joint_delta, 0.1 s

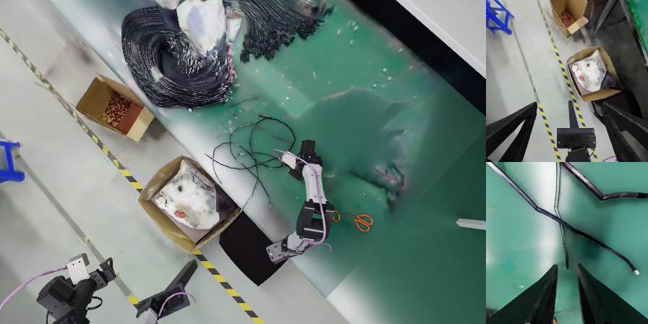R joints -32 113 74 -52 0 -61, 295 -492 32, -1 1 -100, 49 -87 -1, 26. L joints 13 74 90 -80 6 12, 267 354 300, 45 -1 -89, 0 -100 1, 90. Camera 283 -208 1235, 12 -5 -99, -40 -92 0

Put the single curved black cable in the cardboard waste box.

R501508474539498510499
